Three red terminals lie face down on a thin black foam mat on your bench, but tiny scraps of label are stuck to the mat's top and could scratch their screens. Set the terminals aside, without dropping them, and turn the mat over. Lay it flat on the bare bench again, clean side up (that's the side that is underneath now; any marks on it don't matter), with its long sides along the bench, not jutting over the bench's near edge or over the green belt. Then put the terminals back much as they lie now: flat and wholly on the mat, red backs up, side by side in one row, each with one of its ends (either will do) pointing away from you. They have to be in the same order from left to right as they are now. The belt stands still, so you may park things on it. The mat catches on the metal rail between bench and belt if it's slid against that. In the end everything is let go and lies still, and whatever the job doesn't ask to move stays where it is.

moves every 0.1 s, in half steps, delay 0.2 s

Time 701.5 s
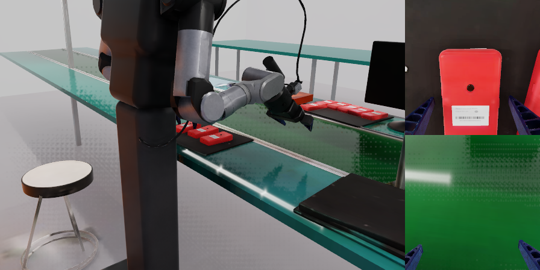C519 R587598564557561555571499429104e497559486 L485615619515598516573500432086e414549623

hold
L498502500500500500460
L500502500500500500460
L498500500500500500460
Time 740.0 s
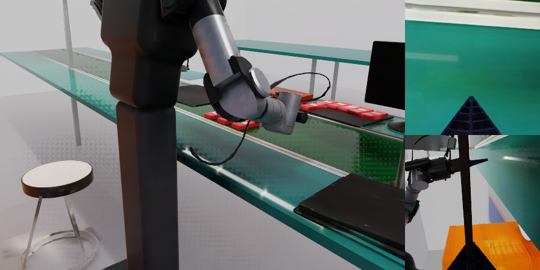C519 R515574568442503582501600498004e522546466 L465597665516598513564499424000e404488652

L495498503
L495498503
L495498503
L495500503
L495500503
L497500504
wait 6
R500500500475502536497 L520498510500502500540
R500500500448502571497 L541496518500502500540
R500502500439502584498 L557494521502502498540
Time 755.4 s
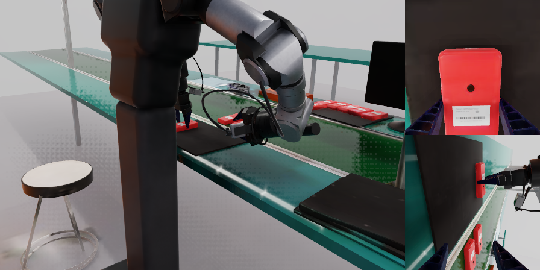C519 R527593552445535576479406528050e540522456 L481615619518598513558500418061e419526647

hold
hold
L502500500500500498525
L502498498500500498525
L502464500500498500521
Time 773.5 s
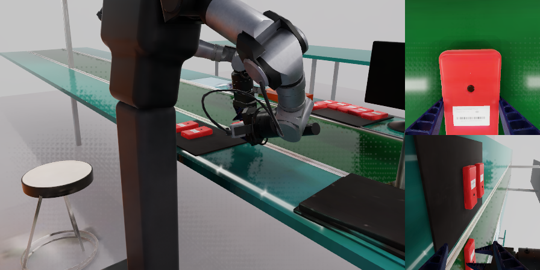C519 R527593552445535576479406528050e540522456 L549616633518597513557500418061e477525627

L493436493
L483440472
L473460450
L464478442
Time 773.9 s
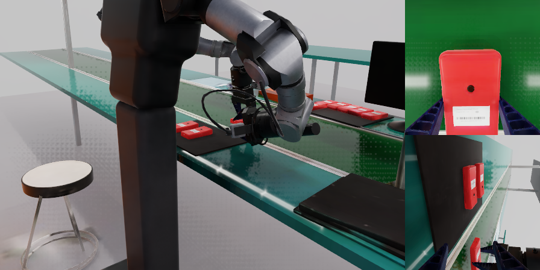C519 R527593552445535576479406528050e540522456 L547609632517598514559501419061e475524630

L462488444
L460494443
L455496438
L473496462
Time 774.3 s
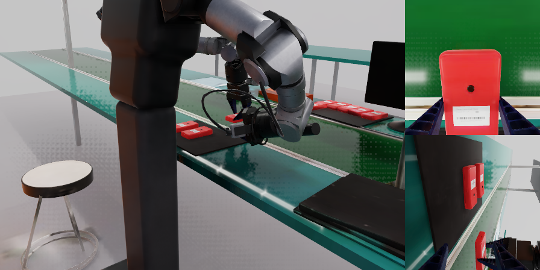C519 R527593552445535576479406528050e540522456 L540605621518597513559500419061e470525634

L473496462e484520497
L464496454e482524497
L456496434
L473496460
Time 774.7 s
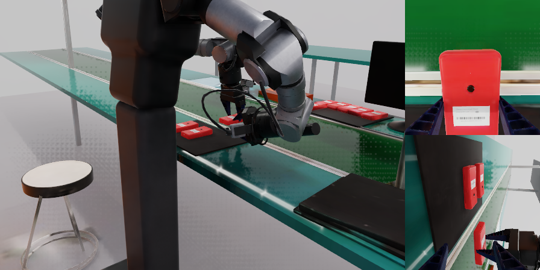C519 R527593552445535576479406528050e540522456 L533605612518597514558501419061e466528635

L471498460
L464496452
L455498436
L471496462
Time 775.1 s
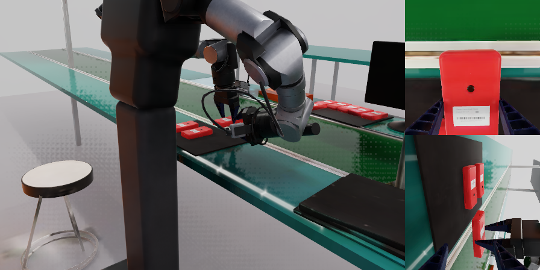C519 R527593552445535576479406528050e540522456 L526605603518597514559500419061e464531634

L471496462e504498501
L464496452e507498497
L458496443
L475496463
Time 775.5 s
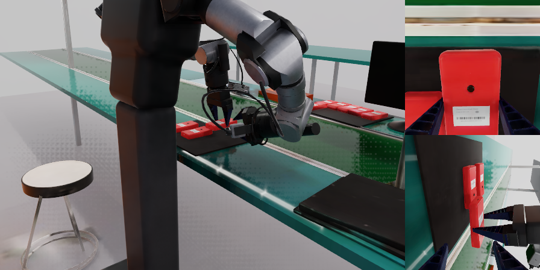C519 R527593552445535576479406528050e540522456 L519604593518598513559500419061e464533632

L479512472
L480524476e507498497
L475528473e509496498
L485518481
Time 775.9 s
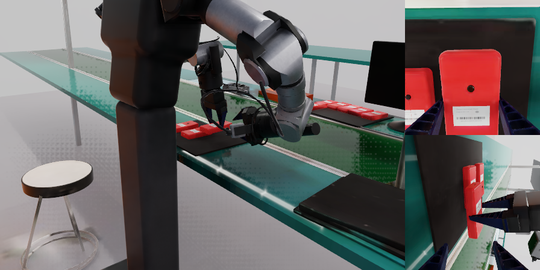C519 R527593552445535576479406528050e540522456 L513606585518597513558500419061e465535630

L491514484
L492512486
L495512493e508492502
L498514498e509488506
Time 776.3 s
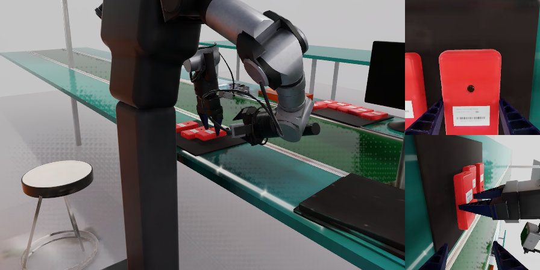C519 R527593552445535576479406528050e540522456 L510610581518597513558500418061e466535628

L503512505
L503512505
L504512503
L500510500
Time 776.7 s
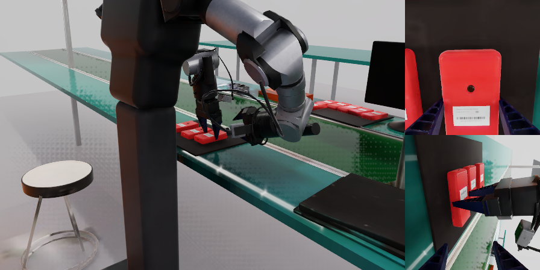C519 R527593552445535576479406528050e540522456 L509613580518598513558500419061e467535628

hold
hold
hold
hold
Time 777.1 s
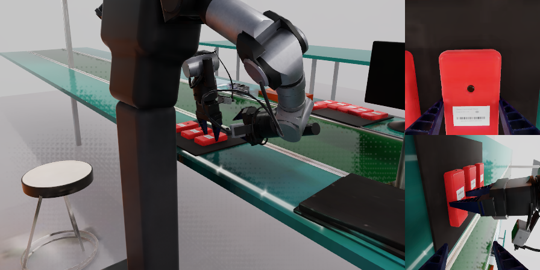C519 R527593552445535576479406528050e540522456 L509615580518597513558500419061e467535628

L502498500498500500525
L502498500498500500525
L500466500500498500522
L498436500500498500505
L506420501
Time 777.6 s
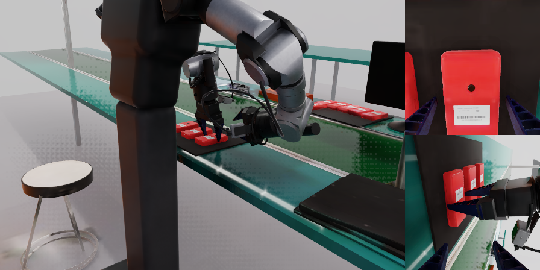C519 R527593552445535576479406528050e540522456 L509614580518598513558500419082e467534628

L504420503e529450518
L504420503e535440519
L505420505
L506452503
